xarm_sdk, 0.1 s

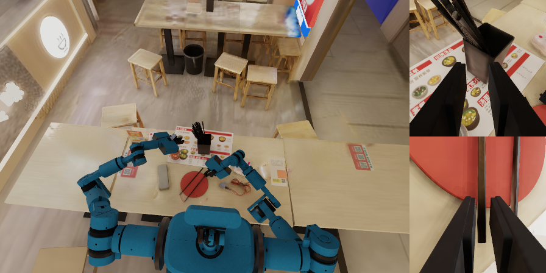R 471 39 26, -9 60 -80, 43 74 51, 11. L 585 207 218, 53 -66 -54, -75 -66 6, 17. Camera -110 19 1351, 55 4 -84, 9 -100 1
right.set_servo_cartesian([471.0, 39.3, 26.2, 147.5, -18.9, 161.4])
right.set_gripper_position(125)
left.set_servo_cartesian([585.5, 207.4, 218.0, 173.4, -57.3, -43.3])
left.set_gripper_position(205)

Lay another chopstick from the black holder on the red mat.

right.set_servo_cartesian([470.5, 39.2, 26.7, 147.9, -18.8, 161.5])
right.set_gripper_position(240)
left.set_servo_cartesian([585.6, 204.7, 219.4, 173.5, -57.5, -43.5])
left.set_gripper_position(193)
